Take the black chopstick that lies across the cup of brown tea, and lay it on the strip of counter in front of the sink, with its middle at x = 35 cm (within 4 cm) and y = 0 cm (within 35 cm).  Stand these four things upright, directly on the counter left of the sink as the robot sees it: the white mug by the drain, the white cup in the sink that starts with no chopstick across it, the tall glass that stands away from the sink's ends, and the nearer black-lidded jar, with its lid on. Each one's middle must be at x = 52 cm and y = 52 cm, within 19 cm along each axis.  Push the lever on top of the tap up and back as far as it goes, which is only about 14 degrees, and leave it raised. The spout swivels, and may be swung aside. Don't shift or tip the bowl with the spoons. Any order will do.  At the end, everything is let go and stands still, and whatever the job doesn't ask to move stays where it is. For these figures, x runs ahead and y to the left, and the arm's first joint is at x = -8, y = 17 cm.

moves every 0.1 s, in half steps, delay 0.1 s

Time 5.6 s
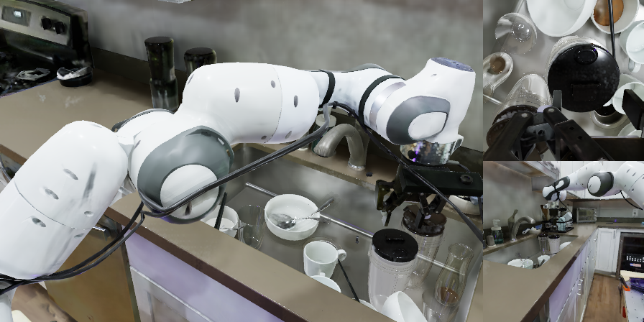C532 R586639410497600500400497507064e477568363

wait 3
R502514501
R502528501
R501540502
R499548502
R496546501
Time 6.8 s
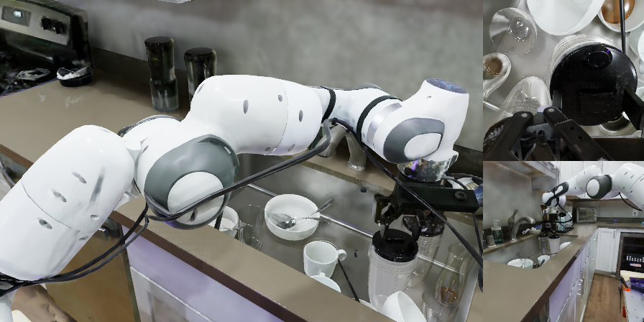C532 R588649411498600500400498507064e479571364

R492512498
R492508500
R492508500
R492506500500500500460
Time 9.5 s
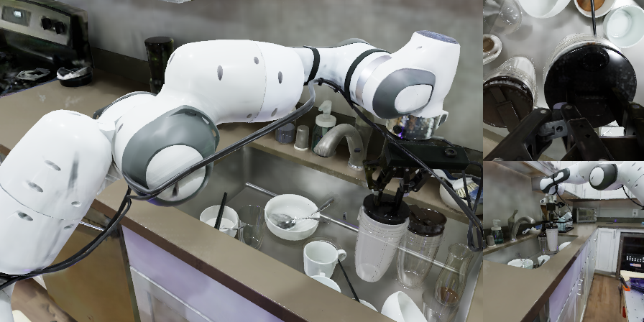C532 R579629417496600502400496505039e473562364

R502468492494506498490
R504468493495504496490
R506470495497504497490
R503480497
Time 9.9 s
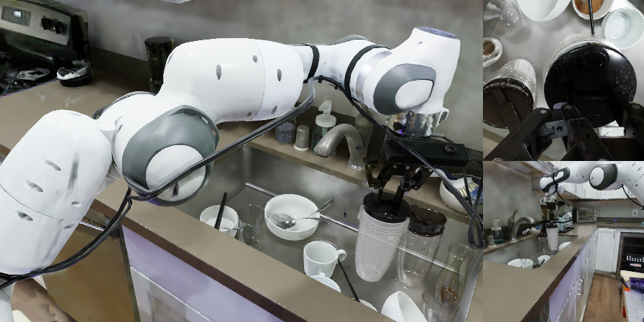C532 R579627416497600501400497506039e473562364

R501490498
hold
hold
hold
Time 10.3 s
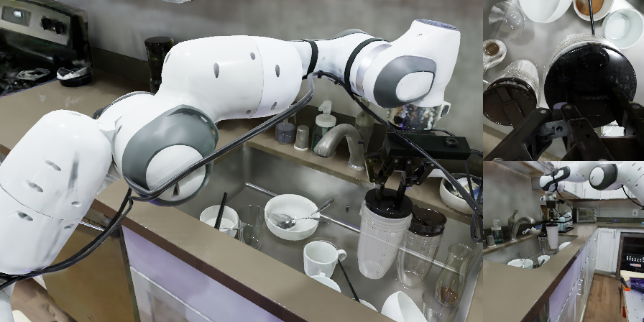C532 R579624416498600500400498507039e473562364

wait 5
R479496508
R456488516
R430480525
R412468530
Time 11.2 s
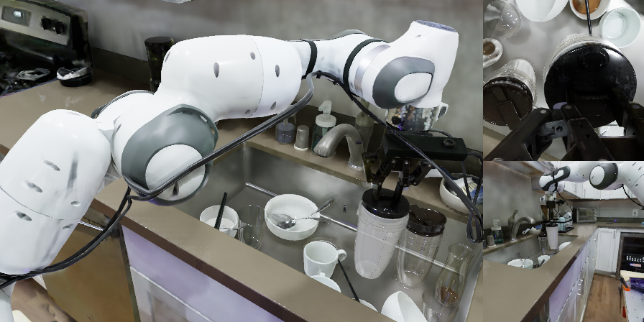C532 R577625417496600500400496507039e471560364

R403464532
R398464528
R395468523
R396472519
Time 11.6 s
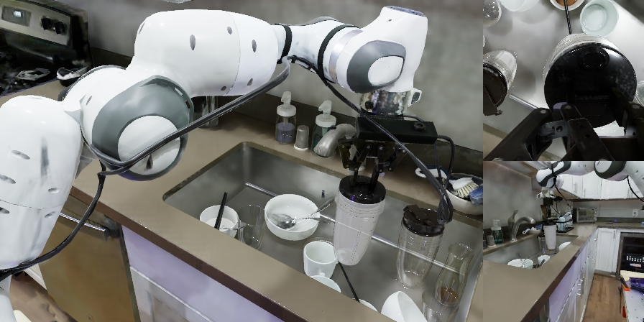C532 R565620424496600500400496507039e463552364

R397474517
R398476520
R400476520
R400478520
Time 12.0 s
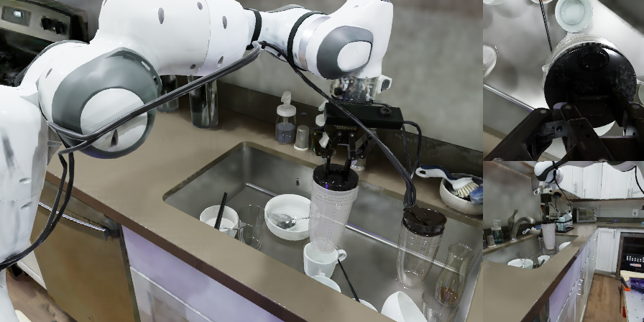C532 R551616429496600499400496506039e454543362

R400478520
R403480519
R402480521
R404480521505502497490
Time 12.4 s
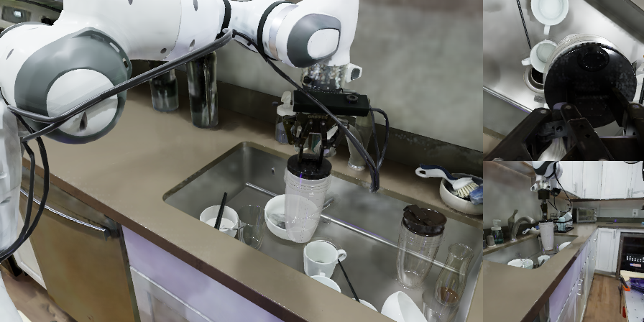C532 R537612434496600499400496506039e446538359

R404480521
R406480520
R406482522
R408482523
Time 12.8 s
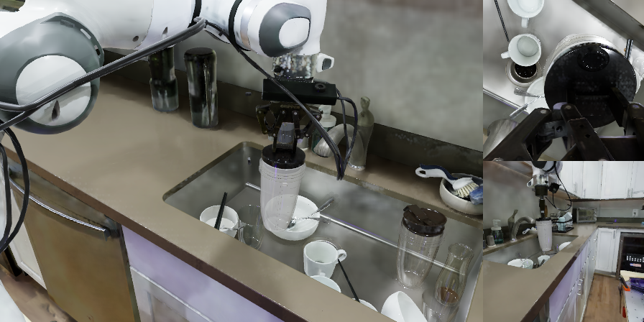C532 R523609439495600500400495507039e440534356

R408482523
R408484523
R408484523
R408484523
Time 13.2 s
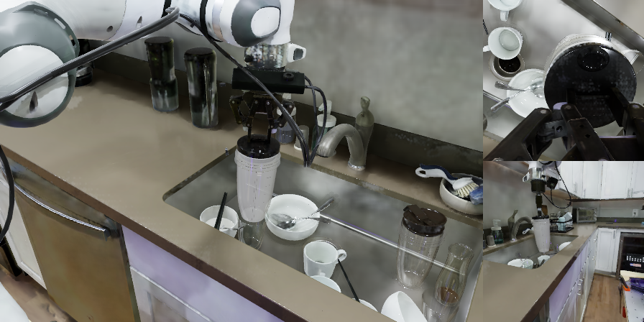C532 R510605444495600500400495506039e434531354

R410484523
R410484523
R410484523
R410484523505502497490
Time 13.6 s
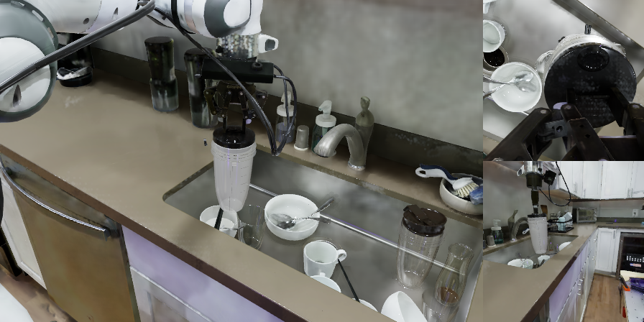C532 R496602449495600500400495506039e429529351

R410484521
R410484521
R410484521
R410484523
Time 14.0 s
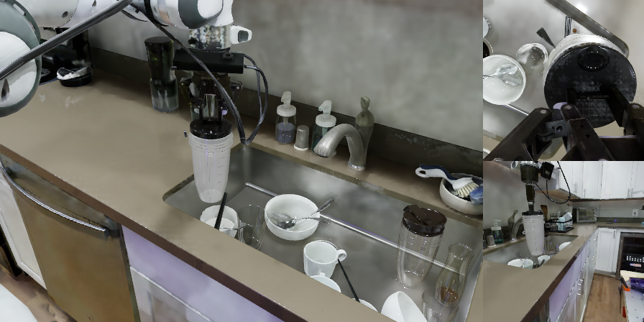C532 R483599455496600501400496506039e425528350

R408484523
R408484523
R408484521
R409484519
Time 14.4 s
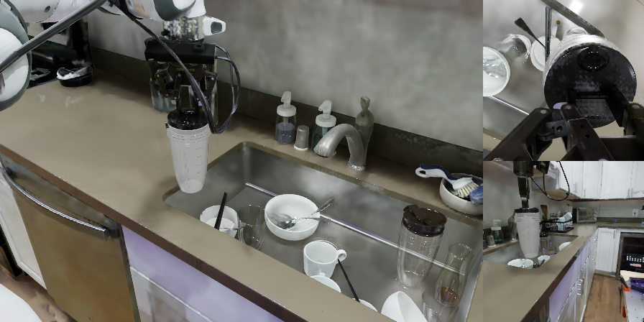C532 R469597460497600502400497506039e422527349

R409482519
R411480519
R412478522501502502490
R412476524
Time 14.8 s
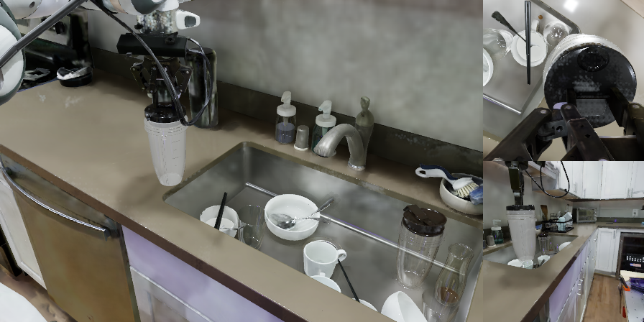C532 R455595465497600503400497506039e420527349

R413476526
R410476528
R411478532
R412480536
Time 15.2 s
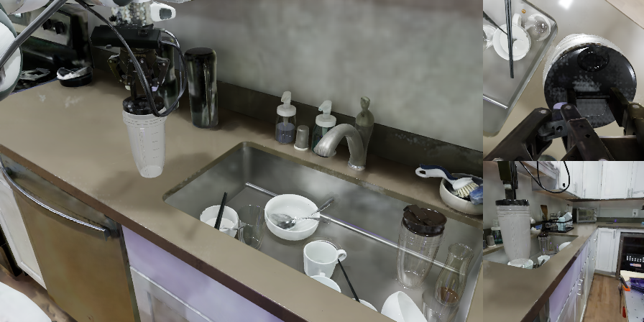C532 R442591469497600504400497506039e418527349

R415484541
R417486546
R421488549
R421490556
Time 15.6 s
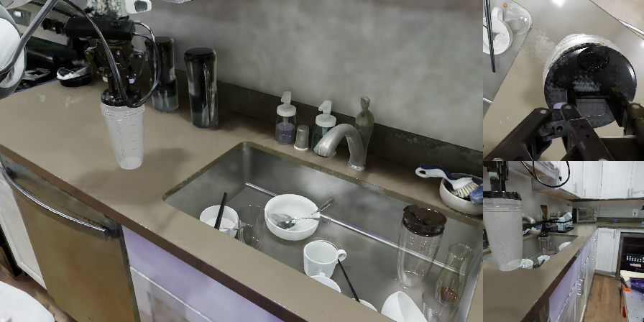C532 R428589474496600504400496507039e417528352

R422492560
R423494563499500502490
R426498568
R428502573
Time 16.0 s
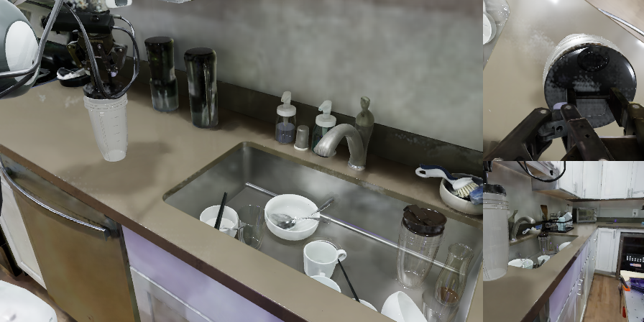C532 R416587482496600505400496506039e417530359

R432504576
R436510583
R442514589
R449524593
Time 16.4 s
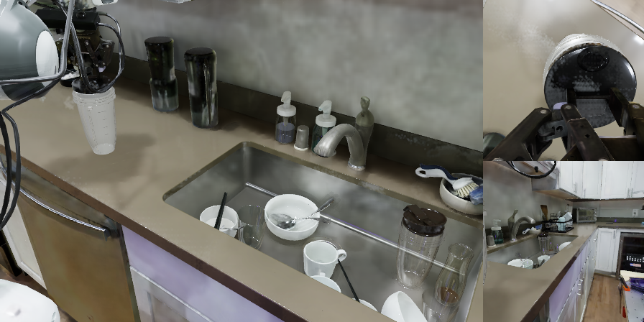C532 R406588491496600505400496506039e417535369

R455528595
R468524574
R473530563
R477532549
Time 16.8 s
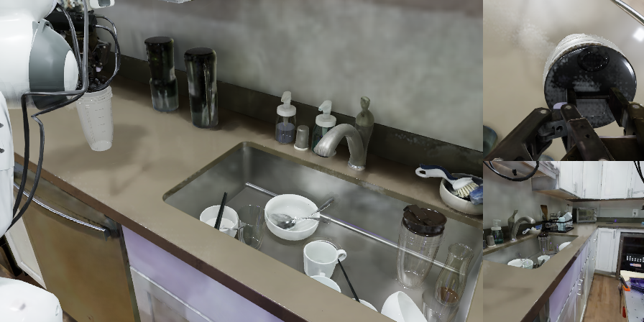C532 R401592502496600504400496507039e417543381

R479532544
R480528534
R481526523
R483524514
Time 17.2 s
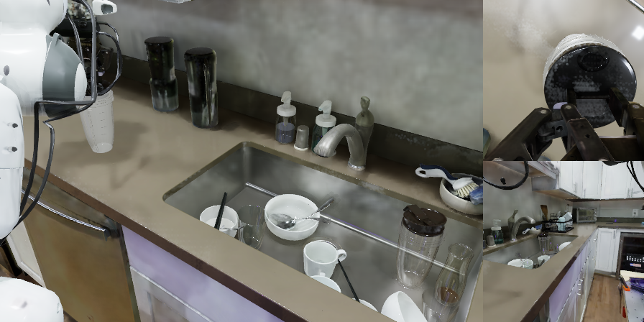C532 R399597507495600504400495507039e416548387

R487520509
R488518507
R488520507
R488522507
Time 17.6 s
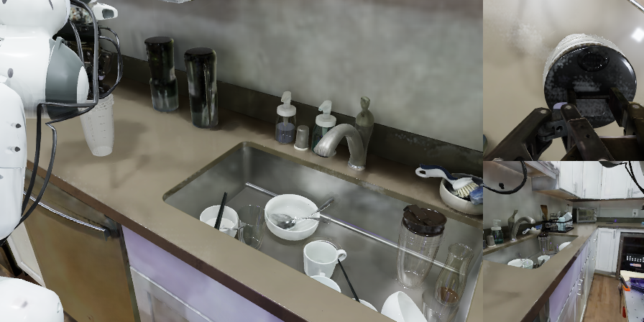C532 R399600508495600503400495507039e416549388

R489526507
R489522507
R491516508
R492510506
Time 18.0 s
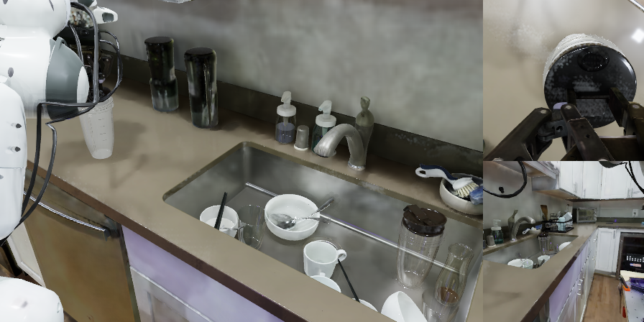C532 R398602508495600502400495507039e416550388

R494508507
R494506507
R494506507
R494506505
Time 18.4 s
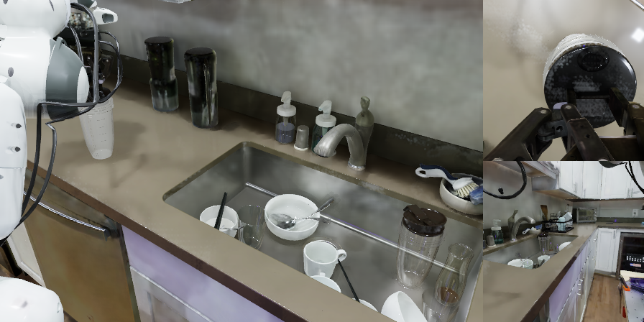C532 R398603508495600503400495507039e416550388

R496504501
hold
hold
hold
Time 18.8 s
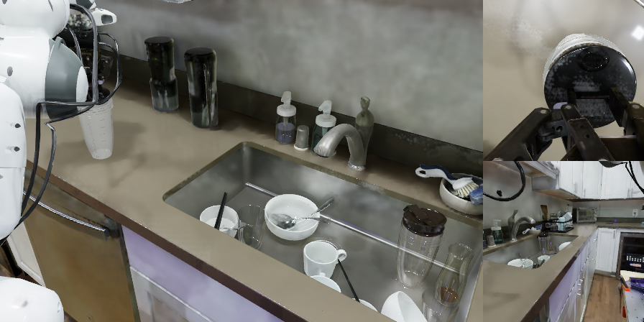C532 R397603509495600504400495507039e416549388

hold
hold
hold
hold
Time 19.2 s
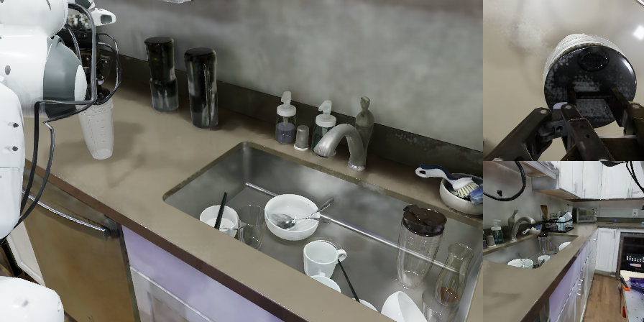C532 R397603509496600504400496507039e416549388

hold
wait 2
R498500499499500502517
R498500499499500502517
R498500499499500502517
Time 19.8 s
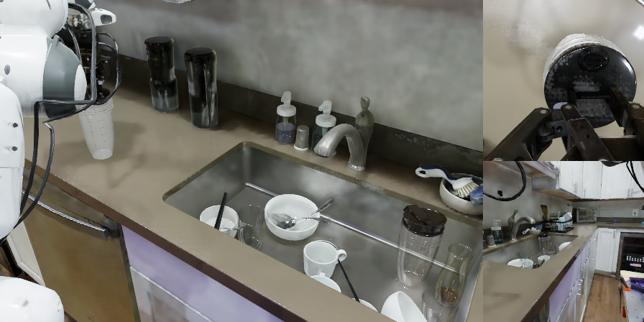C532 R398603509496600504400496507042e416549388

R498500499499500502511
hold
hold
hold
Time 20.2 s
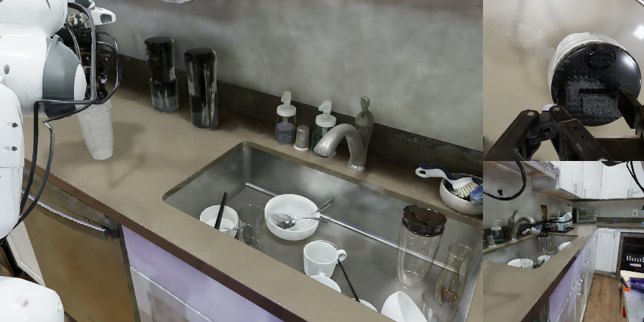C532 R398603509496600504400496507056e416549388

hold
hold
hold
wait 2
R500478500
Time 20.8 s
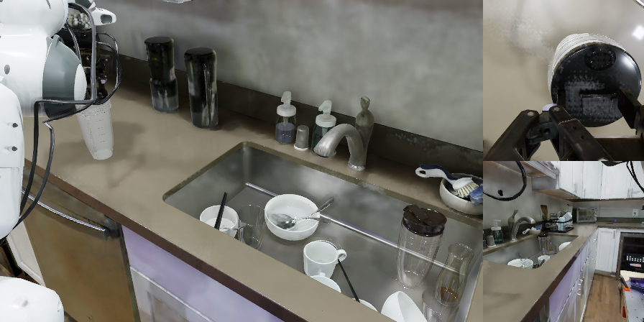C532 R398603509495600504400495507056e416549388

R500452500
R512434481502502501500
R520424462502504501500
R532432441502506501500
R542444421500508500500
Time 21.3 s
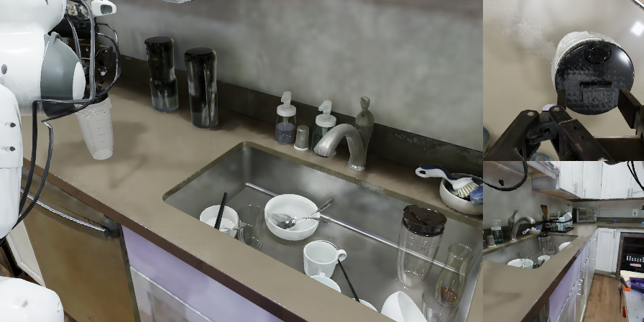C532 R399595508495600506401494508056e416547385

R556466410500508500500
R565486409501508498500
R573506417502506499476
R579520423503504497476
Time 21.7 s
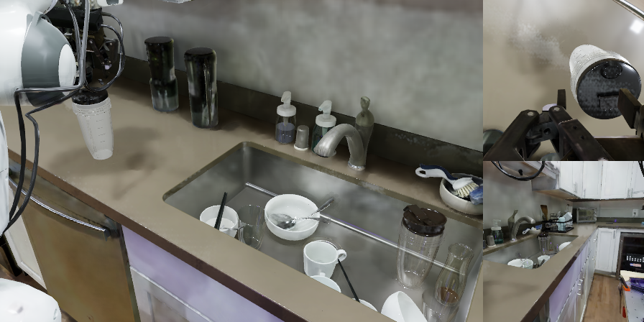C532 R407589498493600507401493514055e418539375

R582526428505502497480
R582532435507506498490
R579534438507508498500
R578534440509510498500
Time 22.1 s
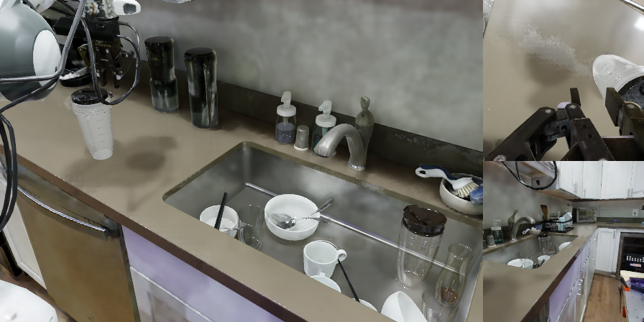C532 R420593489493599508402492519032e419532364

R577536444509510498500
R577536446508508500500
R576536448508508500500
R577538452509506498500
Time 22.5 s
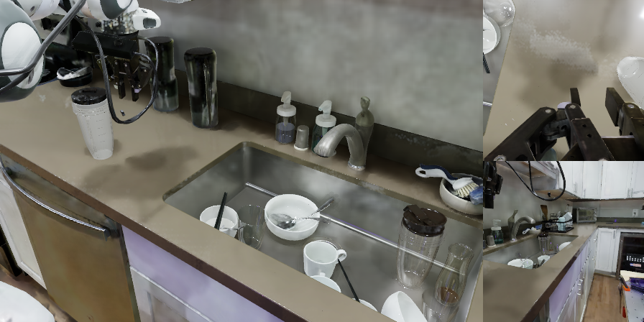C532 R432598482493599511404491526032e419529356

R576538454507506498500
R574540455507506498500
R573538457506506500500
R573538459508504500500
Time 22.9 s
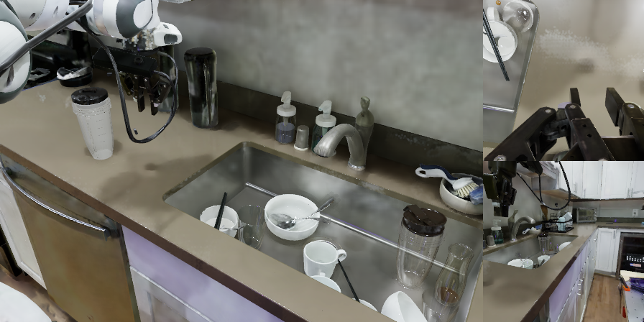C532 R445605476494599514406490532032e419528351

R574538462509504498500
R574538462507504498500
R574538462507504498500
R572538463507504498500
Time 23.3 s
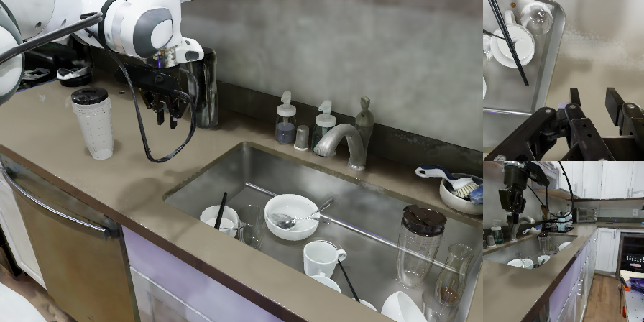C532 R457611471494598516408488537032e420527348

R573538465507504498500
R573538465507504498500
R573538465506504500500
R572538467506504500500
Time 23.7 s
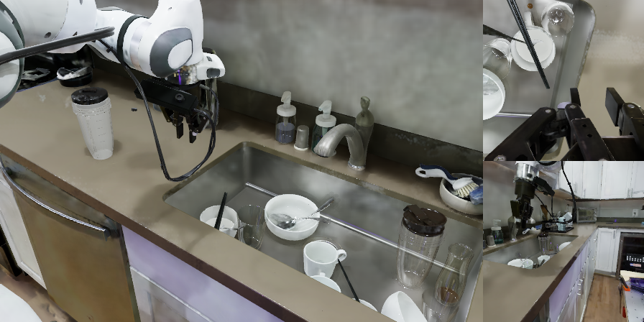C532 R469618465494598519410487542032e422527347

R574540468508504500500
R573542472509504498500
R574546474509506498500
R576548477507508498500
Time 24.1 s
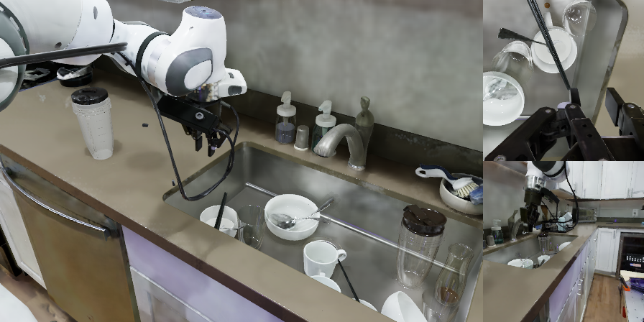C532 R481623459495597522413484546032e423527346

R575550479506508500500
R577554481506506500500
R576556483506502500500
R575556485505502497500
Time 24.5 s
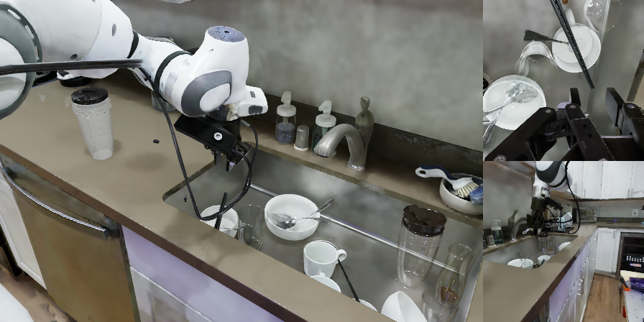C532 R492630454495597525417482552032e427528348

R575560487
R574562489503500497500
R572564490504500499500
R570570496504500499500
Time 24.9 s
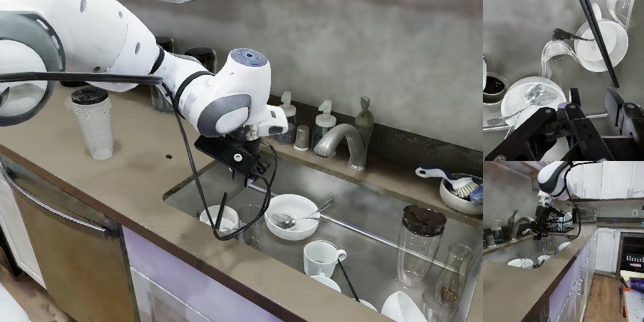C532 R503639449496596527419481555032e432530351

R568574502505502497500
R567576507505502497500
R550556515
R542554521
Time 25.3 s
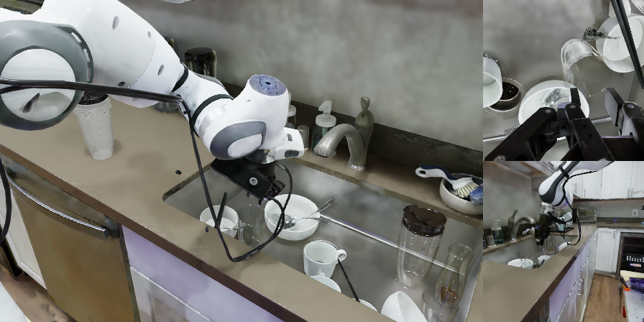C532 R512649446497596529421480558032e437532355

R534548525503496497500
R532548526
R526540524
R522536525503494497500
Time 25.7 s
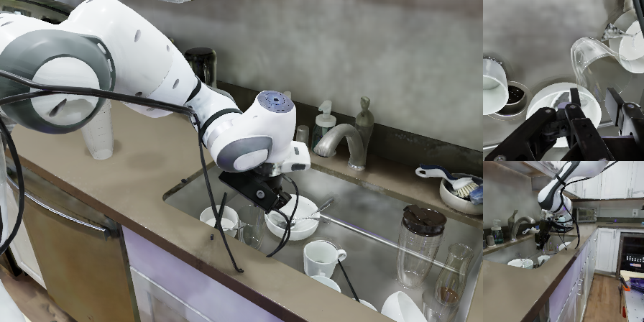C532 R516657446497596529422479560032e441535359

R515530527503494497500
R512526529503494497500
R508524528503494497500
R508518528503494497500
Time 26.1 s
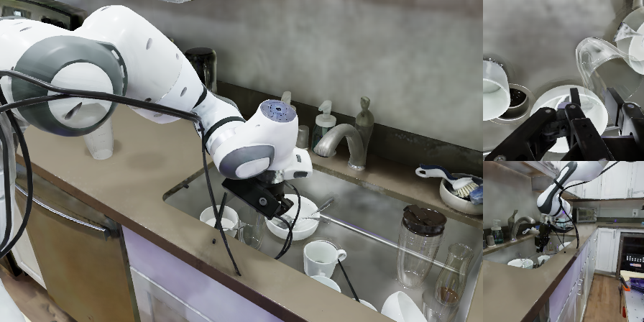C532 R517661447497595530423479560032e444537361

R507516527502492499500
R506518529502492499500
R506520529503492497500
R506518529503492497500
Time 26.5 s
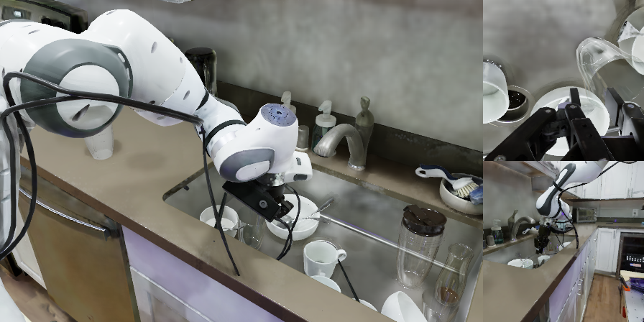C532 R517663447497595530423479560032e445538362

R505514525503492497500
R505508525503494497500
R506504523503494497500
R506502523503494497500
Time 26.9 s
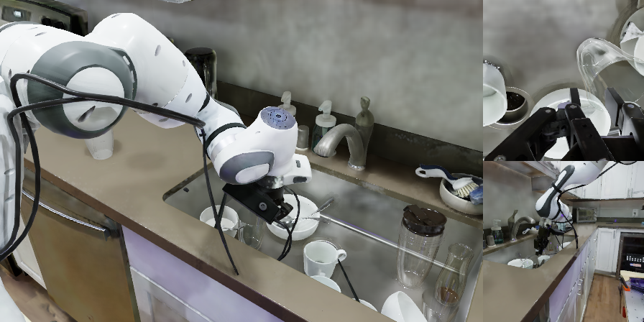C532 R517665448497595530423479560032e445539363

R506502523503494497500
R505502518502494499500
R505504512
R505502506
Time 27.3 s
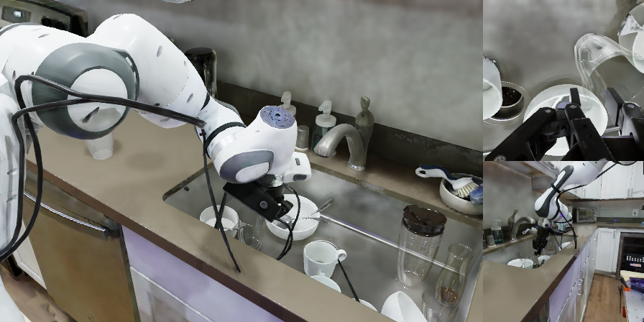C532 R518665450498595531421479558032e446540364

hold
hold
hold
R496498499
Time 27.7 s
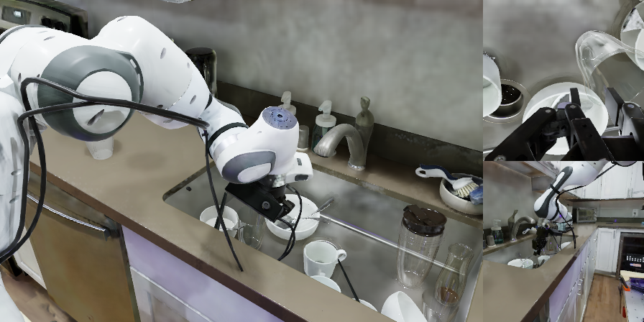C532 R518665451498595531421479558032e447541365

R496498499
R497498497
R497498497
R497498497
R497498497
R497498497
R497518503
R495536509
R495556515
R500568521
R506566523
R510560524
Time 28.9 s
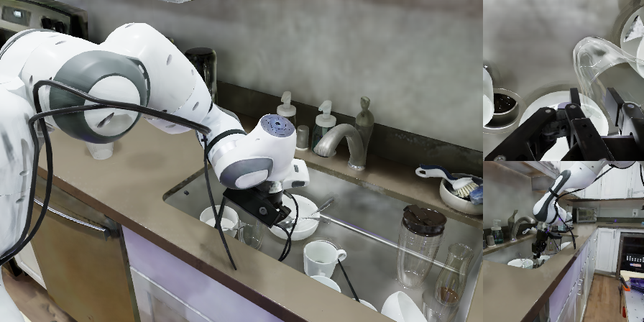C532 R516672452496595530421478558032e449543367

R512546522
R513534520
R514524517
R512516514
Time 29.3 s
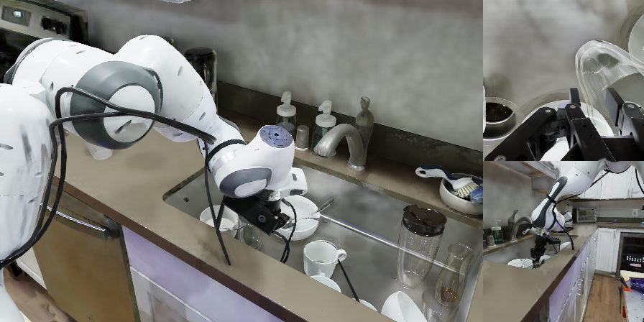C532 R516678454496595530421478558032e451546370

R511514512
R509512511
R509510511501500496468
R510508509501500496468
